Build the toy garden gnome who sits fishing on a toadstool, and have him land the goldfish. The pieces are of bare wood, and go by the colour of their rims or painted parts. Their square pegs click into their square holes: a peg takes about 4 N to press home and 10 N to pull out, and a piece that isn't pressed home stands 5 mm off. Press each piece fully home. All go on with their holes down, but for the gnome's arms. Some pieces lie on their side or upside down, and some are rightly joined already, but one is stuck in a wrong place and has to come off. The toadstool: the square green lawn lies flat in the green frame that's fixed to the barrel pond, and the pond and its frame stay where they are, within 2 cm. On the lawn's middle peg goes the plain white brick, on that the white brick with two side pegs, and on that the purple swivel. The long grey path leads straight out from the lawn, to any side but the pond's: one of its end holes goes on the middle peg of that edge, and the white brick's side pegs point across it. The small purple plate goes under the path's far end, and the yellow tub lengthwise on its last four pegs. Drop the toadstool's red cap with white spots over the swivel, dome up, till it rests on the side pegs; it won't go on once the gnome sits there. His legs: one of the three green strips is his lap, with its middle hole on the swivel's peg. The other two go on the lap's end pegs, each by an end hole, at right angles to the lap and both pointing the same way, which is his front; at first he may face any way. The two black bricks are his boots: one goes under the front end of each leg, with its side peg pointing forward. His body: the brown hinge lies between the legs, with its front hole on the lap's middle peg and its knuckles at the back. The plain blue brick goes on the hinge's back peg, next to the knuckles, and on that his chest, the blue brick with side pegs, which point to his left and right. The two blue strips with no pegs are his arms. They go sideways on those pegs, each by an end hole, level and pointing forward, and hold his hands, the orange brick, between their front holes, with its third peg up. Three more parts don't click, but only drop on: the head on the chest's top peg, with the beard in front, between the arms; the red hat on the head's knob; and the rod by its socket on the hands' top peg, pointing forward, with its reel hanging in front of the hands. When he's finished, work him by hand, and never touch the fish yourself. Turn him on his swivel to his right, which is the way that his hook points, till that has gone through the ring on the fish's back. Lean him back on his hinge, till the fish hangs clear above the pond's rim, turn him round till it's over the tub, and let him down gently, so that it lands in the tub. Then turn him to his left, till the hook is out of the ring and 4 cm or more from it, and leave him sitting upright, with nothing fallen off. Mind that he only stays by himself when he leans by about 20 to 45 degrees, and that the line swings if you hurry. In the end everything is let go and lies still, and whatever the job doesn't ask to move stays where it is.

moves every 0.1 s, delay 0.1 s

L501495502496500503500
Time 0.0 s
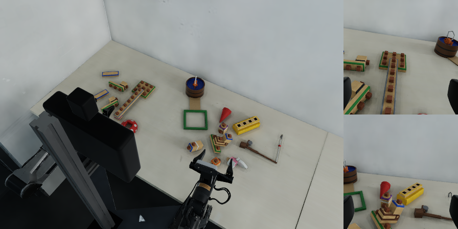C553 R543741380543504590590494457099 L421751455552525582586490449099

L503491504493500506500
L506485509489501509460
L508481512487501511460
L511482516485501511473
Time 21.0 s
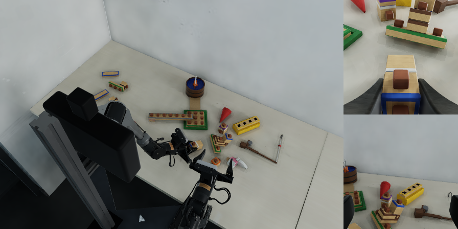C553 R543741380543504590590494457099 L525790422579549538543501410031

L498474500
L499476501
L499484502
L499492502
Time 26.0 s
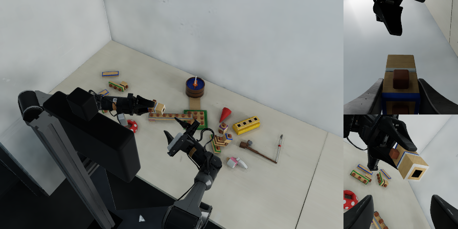C553 R497722403439505579562441552058 L482717420599496484509596528031

R484508503495491500500 L492512491516505503490
R489506506497495500500 L493512493515505504490
R492504508 L495511495513504504490
R495503509 L495511496513504504490
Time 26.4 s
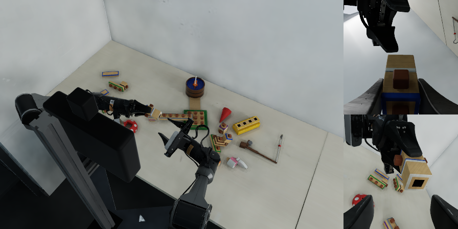C553 R491725403431509572556444561058 L478721417597503477508588546031

R497501509 L497508498511503503490
R500500507 L498507500512504503490
R501500506 L500507502514505503490
R502500505 L501506502515505503490
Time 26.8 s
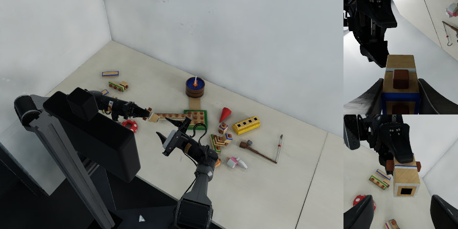C553 R489725405431510571555444561058 L477724416596510473507582557031

R502500504 L502504502510504503490
R502500504 L502503503505501502490
R502500504 L503502504
R502500503 L503501504
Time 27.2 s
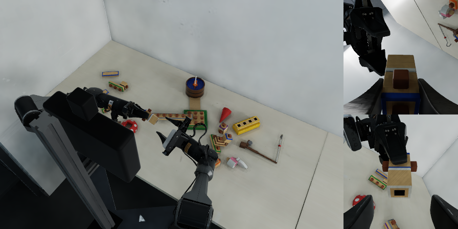C553 R490725405431510572556444561058 L476725415594515470509575565031

R501500502 L503501504
L503501504
L503501504
L502500503
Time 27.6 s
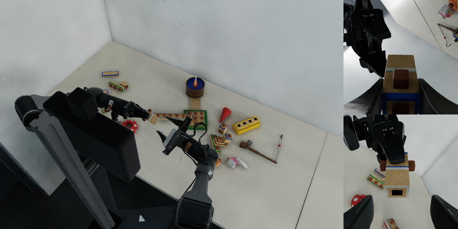C553 R490725406432510572556444561058 L476726415594515470509575565031

L501500503
L501500502
hold
hold
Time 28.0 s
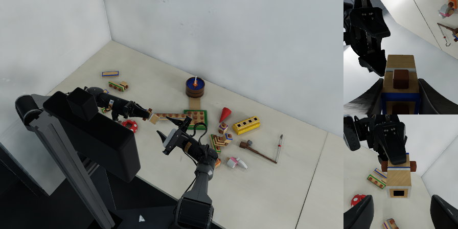C553 R490725406432510572556444561058 L477725416594515470508575565031

hold
hold
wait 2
R493502506499501499500
R487504511
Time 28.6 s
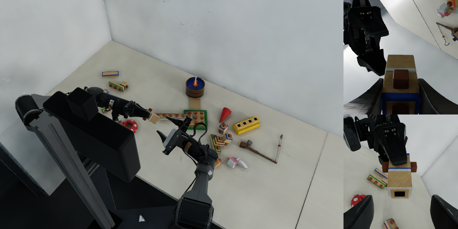C553 R489725406431510572556444561058 L477726416594516471508575566031

R488504512499502498500
R490503512
R492502511
R493502509
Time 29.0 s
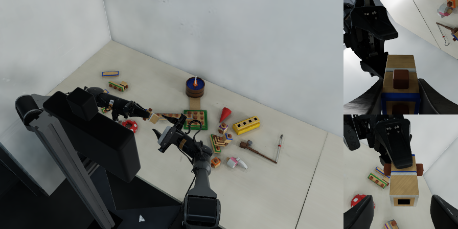C553 R485727410432512573556444561058 L477726416594516471508575566031

R494501508
R495501507
R495500507
R494500507
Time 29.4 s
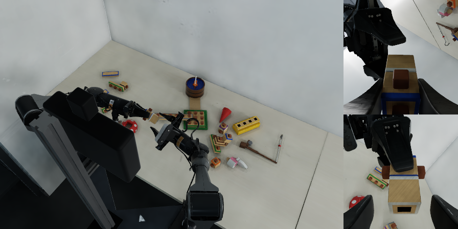C553 R483727412433513573556444561058 L477726416594516471508575565031

R496500505
R497500504
R498500503
R498500502500499500460
